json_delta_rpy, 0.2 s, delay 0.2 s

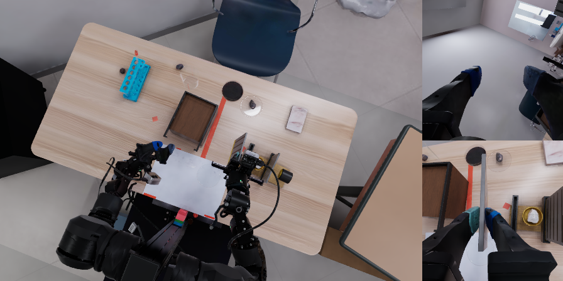R 328 -117 219, 72 14 -68, -1 -98 -20, 5. L 280 107 234, 61 -61 50, 16 -52 -84, 50. Camera 216 -62 1137, 14 5 -99, 33 -94 0

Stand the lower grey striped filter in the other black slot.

{"right": {"position": {"x": -0.5, "y": -10.0, "z": -10.6}, "rotation": {"roll": -3.4, "pitch": -0.6, "yaw": -1.4}, "grip": 0.00}}
